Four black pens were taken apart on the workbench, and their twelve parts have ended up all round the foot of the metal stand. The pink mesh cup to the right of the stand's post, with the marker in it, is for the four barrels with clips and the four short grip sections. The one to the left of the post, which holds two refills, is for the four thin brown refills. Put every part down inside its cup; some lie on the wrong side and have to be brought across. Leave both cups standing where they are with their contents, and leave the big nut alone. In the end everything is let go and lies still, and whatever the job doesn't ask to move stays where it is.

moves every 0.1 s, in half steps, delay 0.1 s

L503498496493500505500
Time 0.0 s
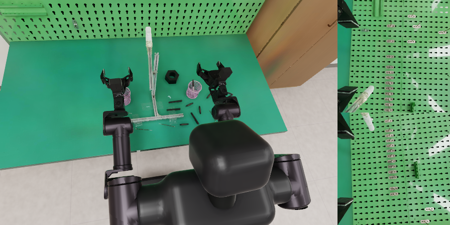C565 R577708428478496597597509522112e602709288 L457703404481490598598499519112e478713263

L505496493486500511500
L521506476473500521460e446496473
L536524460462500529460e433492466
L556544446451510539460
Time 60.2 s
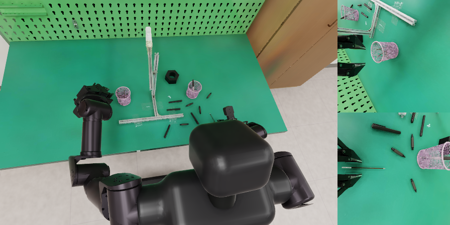C565 R611787367476582552591500542024e641703265 L446741385530579554425484564029e451699273

R496508499
R496504497
R498504498
R498504498
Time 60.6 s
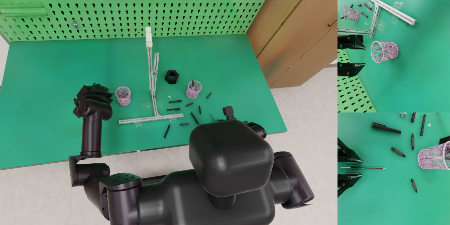C565 R611787367476582552590500543025e641703265 L446741385530579554425484564029e451699273

R498504498
R498504498
R498502498
R499502496
R499502496
R498502498
R498502498
R498502498
hold
R498504498
R498506498
R498506498
R501504496
R501504494
R501506494
R501504496
R501504496
R501504496
R501504496
R501504496
R501504496
R501504496
R501504496
R501504496
R501504496498500500476
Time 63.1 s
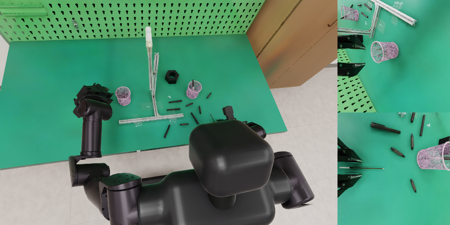C565 R610787368476581553590499543025e641703265 L446741385530579554425484564029e451699273

R501502496498500500476
R499502494498500500486
R497500495
R499498496
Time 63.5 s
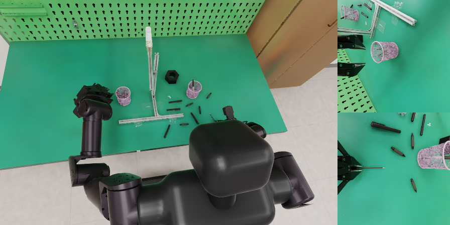C565 R611787367476582552590499543001e641703265 L446741385530579554425484564029e451699273

hold
hold
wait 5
R502486500
R502472500
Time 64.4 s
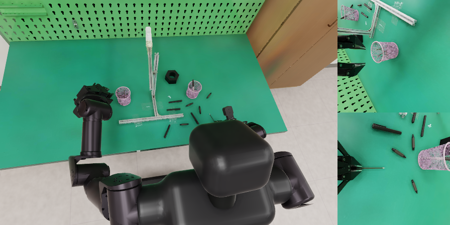C565 R610787366476583551590500543001e642702264 L446741385530579554425484564029e451699273

R507444497502500500524
R510426492504500501524
R512438492504500499517
R507460493502500498505
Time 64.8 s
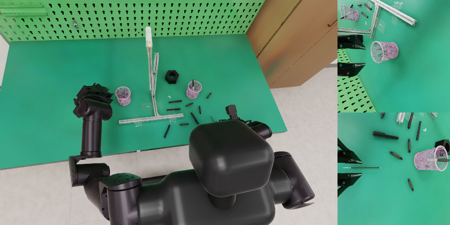C565 R612777363476583551591500543023e645700261 L446741385530579554425484564029e451699273

R504480499
R503488507
R501492506
R500492508
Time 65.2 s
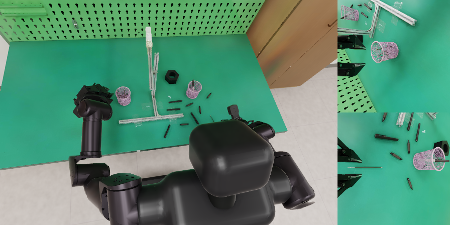C565 R612775362476583551591500543024e646700260 L446741385530579554425484564029e451699273

R500492508
R500492508
R500494508
R499496506
R499498504
hold
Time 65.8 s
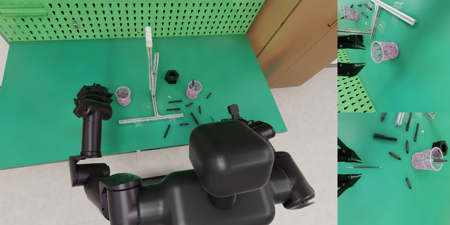C565 R612774363476582551591500542024e646700260 L446741385530579554425484564029e451699273

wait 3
R500510498
R499520496500498502500
R495540495500496502500
R493554496
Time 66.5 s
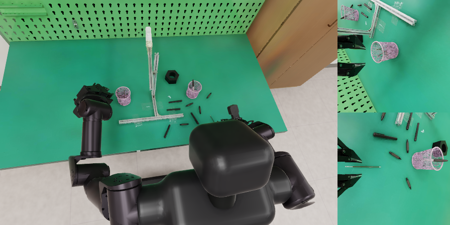C565 R612778363475582552590499544024e645700261 L446741385530579554425484564029e451699273

R492550498498496500500
R491540502
R495524505
R494516501
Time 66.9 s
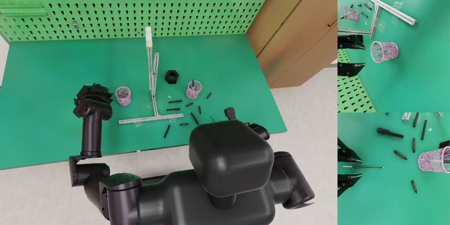C565 R612785364475582552589499545024e644701262 L446741385530579554425484564029e451699273

R494510499
R494510497
R496506497
R496504499
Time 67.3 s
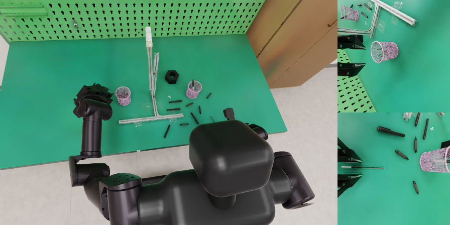C565 R612787364475582552589499545024e643702263 L446741385530579554425484564029e451699273

R496502499
R496502497
R496502497
R496502497
R496502497
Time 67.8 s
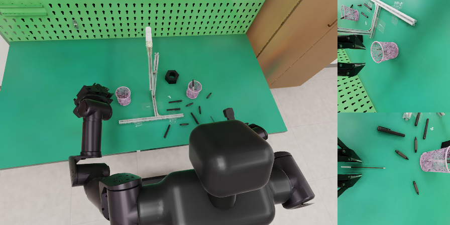C565 R611787364475582551589499545024e643702263 L446741385530579554425484564029e451699273

hold
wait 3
R500504500
hold
hold
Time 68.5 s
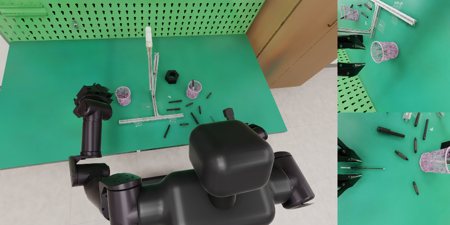C565 R611787364474582552589499545024e642702263 L446741385530579554425484564029e451699273

R501502496
R501502496
R501502496
R501502496
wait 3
R500500498498502500476
R500500498500502500476
R498500500500500502486
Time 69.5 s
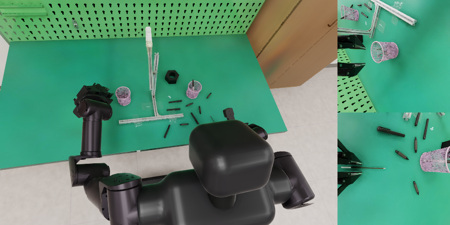C565 R611787364475582552590499545001e642702263 L446741385530579554425484564029e451699273

hold
hold
hold
hold
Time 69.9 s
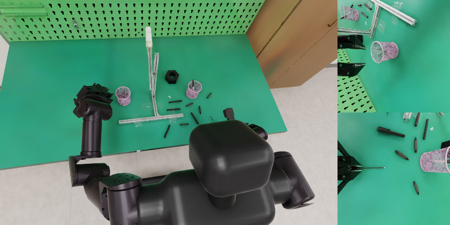C565 R611787364475582551589500545001e643702262 L446741385530579554425484564029e451699273

R500486500
R500472500
R507444497502500498524
R516424493504500499524
R516436493504500499517
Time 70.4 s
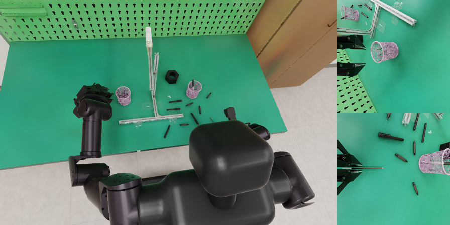C565 R611779361474583550589501545020e645700260 L446741385530579554425484564029e451699273

R513458494504500499505
R506476501
R505488505
R504490509
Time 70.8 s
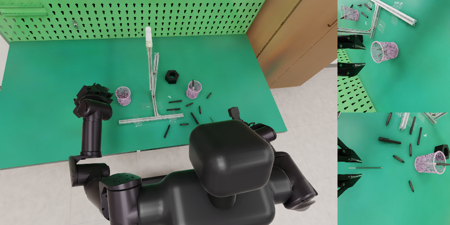C565 R613775359474583550589501545024e648698257 L446741385530579554425484564029e451699273

R502490511
R502490511
R502490511
R502490509
R501494506
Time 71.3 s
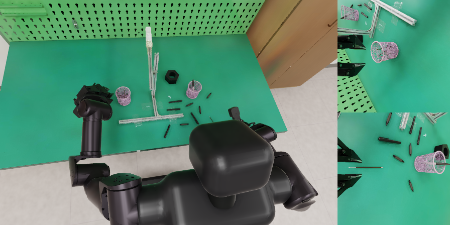C565 R613775359474582551589500545024e648698257 L446741385530579554425484564029e451699273

R501496504
hold
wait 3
R498510500
R496522499500498500500
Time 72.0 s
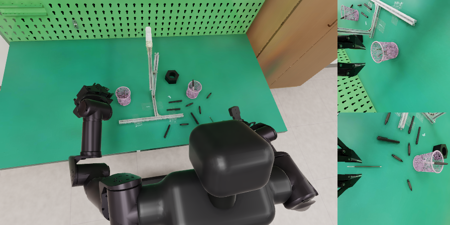C565 R613774360474582551589500545024e648698258 L446741385530579554425484564029e451699273

R493542496498496500500
R488554498498494500500
R489550502
R491540504
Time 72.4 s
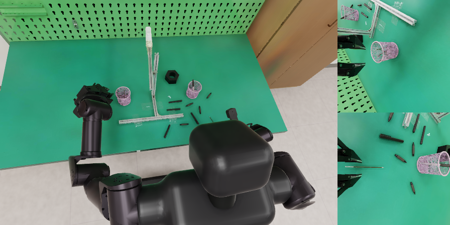C565 R612782361473582551588499547024e646699259 L446741385530579554425484564029e451699273

R493526505
R494518501
R496512499
R496510497
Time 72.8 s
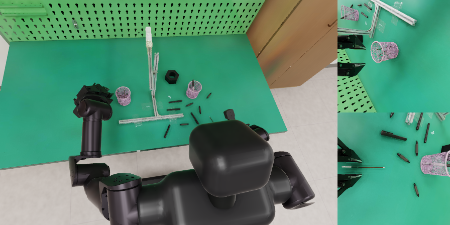C565 R611787362473582551588499547024e644701261 L446741385530579554425484564029e451699273

R496508497
R494504497
R496502497
R496502497
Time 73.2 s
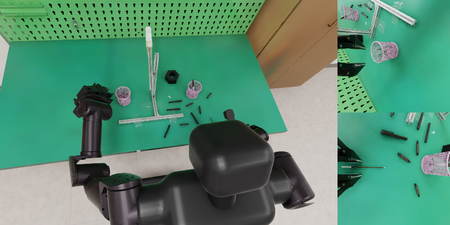C565 R611787362473582551588499547024e644701262 L446741385530579554425484564029e451699273

R496502497
R496502497
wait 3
R500502500
R500504500
R500504498
R500504498
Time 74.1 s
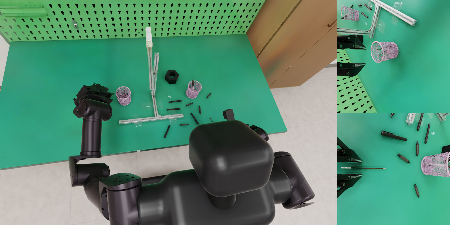C565 R611787362473582551588499548024e644701262 L446741385530579554425484564029e451699273

R500504498
R501504496
R501504496
R501504496
R501504496
R501504496
R501504496
R501504496
R501504496
R501504496
R501504496
R501502496498500500476
R501500496498500500476
R501500496498500500486
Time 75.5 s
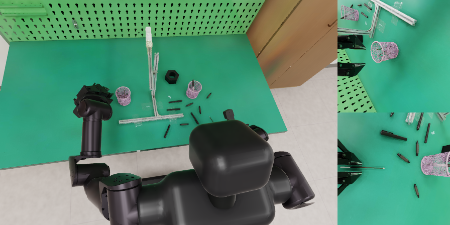C565 R611787362473582551588499548008e644701262 L446741385530579554425484564029e451699273

hold
hold
hold
R500486498
R500472498
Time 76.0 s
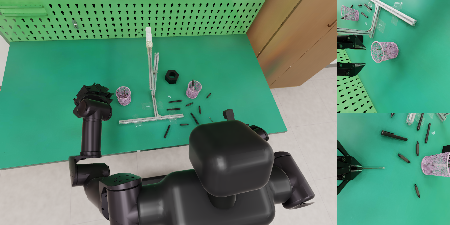C565 R611787361473583549588500548001e645700261 L446741385530579554425484564029e451699273

R507446495502500500524
R514428489504500501524
R516442489504500499517
R514462489502500498505
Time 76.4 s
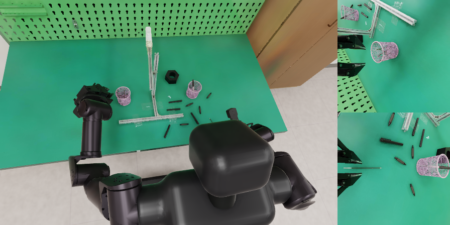C565 R612778359472582550588501548022e648698258 L446741385530579554425484564029e451699273

R507482495
R506490503
R503496505
R503494505
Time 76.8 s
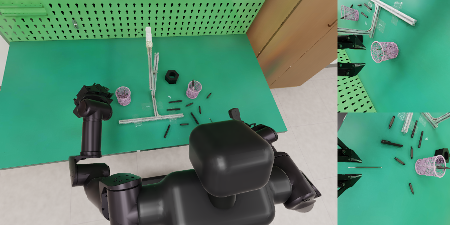C565 R613775357472582550588500548024e650696256 L446741385530579554425484564029e451699273

R503494505
R503494507
R501496504
R499498504
R499498504
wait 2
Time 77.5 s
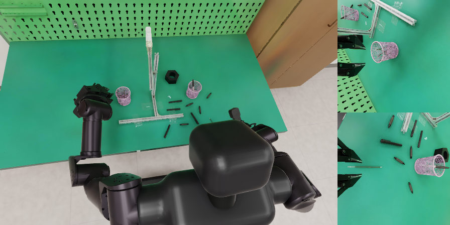C565 R613774358473582550588500548024e650697256 L446741385530579554425484564029e451699273

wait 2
R498510500
R496522497
R492540498498498500500
R490552500498496500500
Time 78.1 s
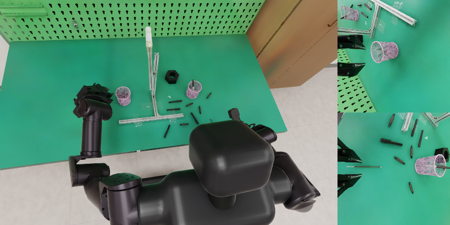C565 R612778358473582550588499548024e648697257 L446741385530579554425484564029e451699273

R489546504
R493538505
R493524505
R496518501
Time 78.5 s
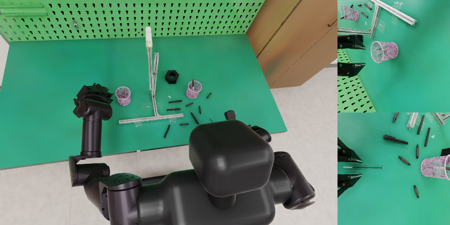C565 R611785359472582550587499549024e646699259 L446741385530579554425484564029e451699273

R496512501
R496510499
R496506497
R496504497
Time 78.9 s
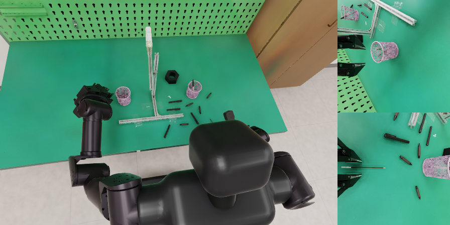C565 R611787359472582550587499549024e645700260 L446741385530579554425484564029e451699273

hold
hold
hold
hold
hold
hold
hold
hold
R500502500
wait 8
R500500498500500500476
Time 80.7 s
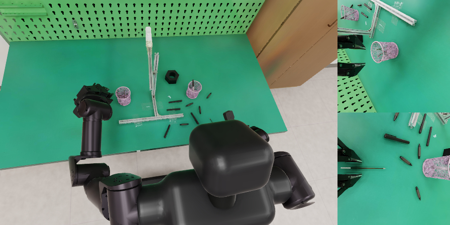C565 R611787359472582550587500550024e645700260 L446741385530579554425484564029e451699273

R500498498500500500476
R501500496500500500487
hold
hold
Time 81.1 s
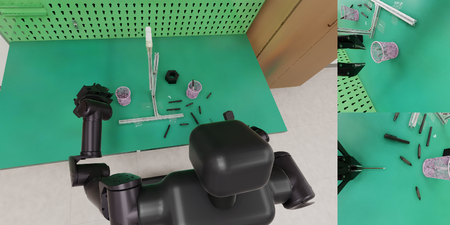C565 R611787359472582550587499550001e645700260 L446741385530579554425484564029e451699273

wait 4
R500486500
R498472502
R467464502502498500500
R437464498
R392470487502494502500
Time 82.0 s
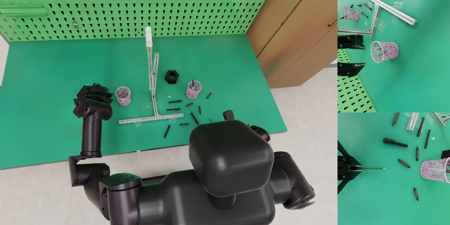C565 R606783357473583549587499550001e644701259 L446741385530579554425484564029e451699273

R367474484502492502500
R352478485503494505500
R350480487503494505500
R348486484502494502500
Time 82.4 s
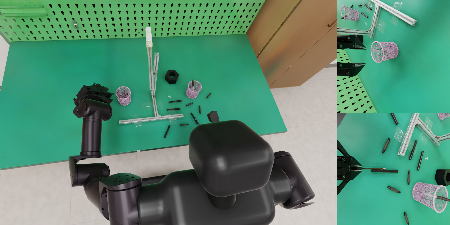C565 R583780353471583547585499553001e635706259 L446741385530579554425484564029e451699273

R348486486504494503500
R346488486503494505500
R351494483502494502500
R356496484502494502500
